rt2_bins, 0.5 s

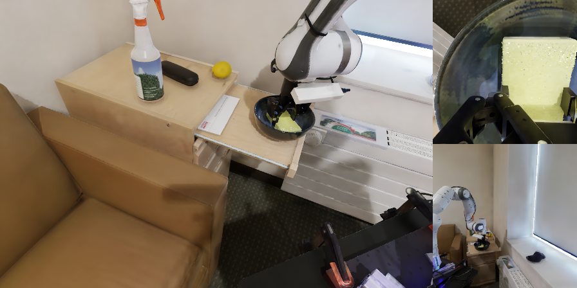R 563 -25 -13, 1 1 -100, 9 100 2, 58. Camera 72 415 476, 66 -29 -70, -34 -94 6

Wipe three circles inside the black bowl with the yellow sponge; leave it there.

0 128 128 128 128 128 128 204
